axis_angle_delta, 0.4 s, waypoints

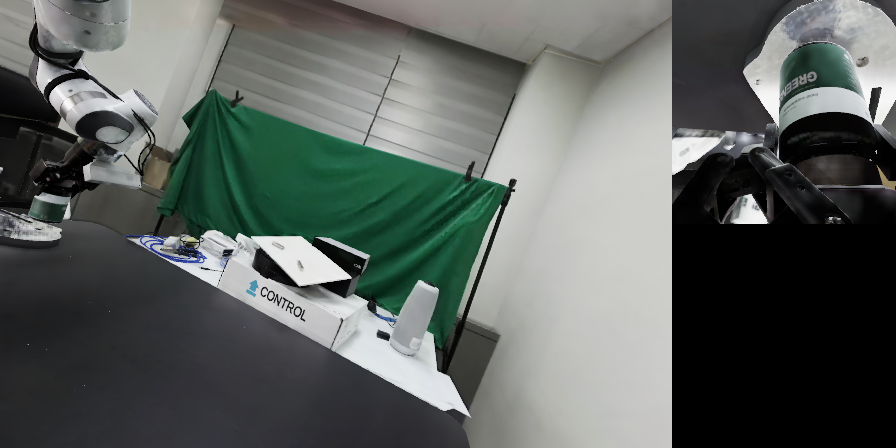R 671 462 132, 2 50 -86, -100 -1 -2, 65. Camera 88 -362 348, 98 20 -3, 20 -91 37

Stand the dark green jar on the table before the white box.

position: -1.1 -0.4 0.6; rotation: -0.28 0.96 0.03 1.4; gripper: 5.5
